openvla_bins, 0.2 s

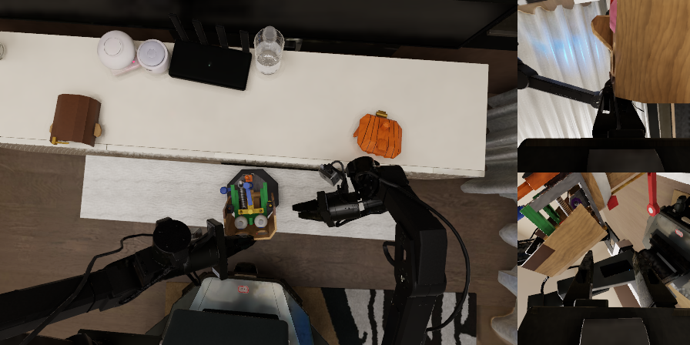R 98 92 749, -93 20 30, 36 43 83, 45. L -14 134 638, 87 -14 47, -7 -99 -15, 4. Camera 870, -1 -5 -100

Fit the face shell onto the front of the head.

128 128 128 128 128 128 121 129 127 128 128 128 128 0
